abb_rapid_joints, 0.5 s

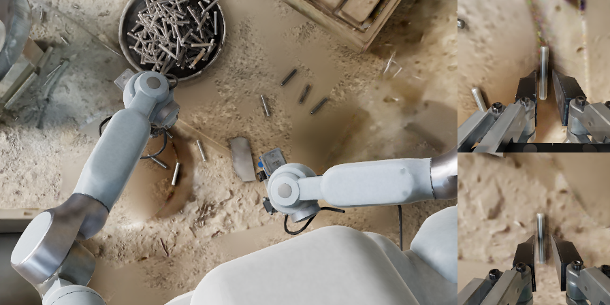R joints -42 51 -53 98 106 -21 62, 194 -126 13, 0 0 -100, 7 -100 0, 16. L joints 27 -77 35 -55 -121 21 -65, 452 68 12, 0 0 -100, 45 -90 0, 15. Camera 106 32 1438, 17 -6 -98, -34 -94 0
T_ROB_R: MoveAbsJ [-42.2,51.0,-52.7,97.9,105.6,-20.5,61.7], vmax, fine, tool0;
T_ROB_R: g_MoveTo 16.3;
T_ROB_L: MoveAbsJ [26.8,-76.9,34.5,-55.2,-120.7,20.9,-65.2], vmax, fine, tool0;
T_ROB_L: g_MoveTo 15.4;

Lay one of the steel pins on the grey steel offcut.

T_ROB_R: MoveAbsJ [-42.4,51.2,-52.7,97.7,105.2,-20.7,61.7], vmax, fine, tool0;
T_ROB_R: g_MoveTo 13.5;
T_ROB_L: g_MoveTo 16.6;
